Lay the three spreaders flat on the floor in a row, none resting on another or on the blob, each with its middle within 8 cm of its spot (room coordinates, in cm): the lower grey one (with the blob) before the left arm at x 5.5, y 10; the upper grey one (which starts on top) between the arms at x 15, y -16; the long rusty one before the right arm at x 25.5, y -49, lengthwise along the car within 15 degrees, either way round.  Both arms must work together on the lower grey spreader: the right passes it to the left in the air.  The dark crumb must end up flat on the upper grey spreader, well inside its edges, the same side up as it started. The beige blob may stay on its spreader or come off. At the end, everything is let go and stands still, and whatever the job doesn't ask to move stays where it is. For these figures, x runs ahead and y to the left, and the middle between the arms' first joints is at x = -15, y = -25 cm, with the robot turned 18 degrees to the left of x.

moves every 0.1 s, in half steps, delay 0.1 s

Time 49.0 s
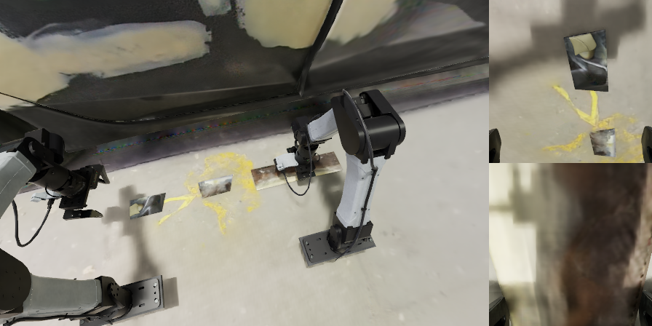C563 R552710344499600500476500597088 L397661297514599500493502600098

R502492502
R504494503
R504494503
R502494502
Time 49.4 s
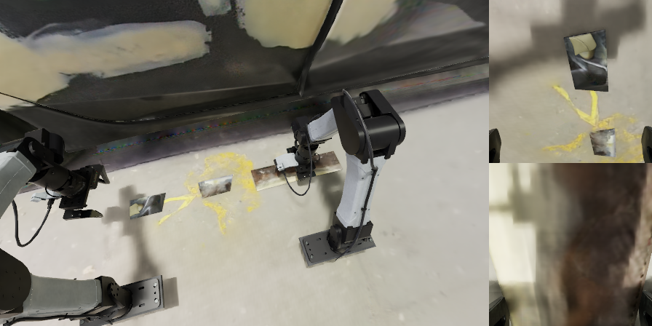C563 R552710344500600500475500597088 L397661297514599500493502600098

R502494502
R500494502
R500494502
R500494502
R500494502
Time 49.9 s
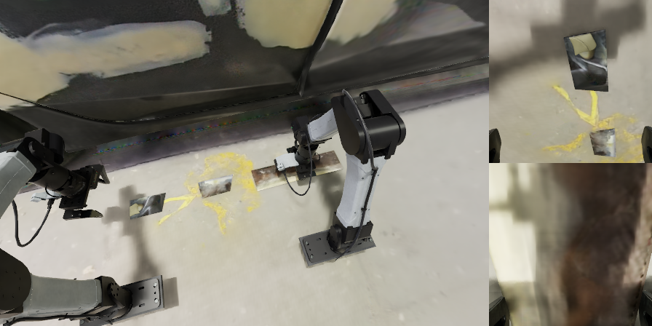C563 R552710345500600501475499597088 L397661297514599500493502600098

hold
hold
R501500496498500502514
R500500498498500502510
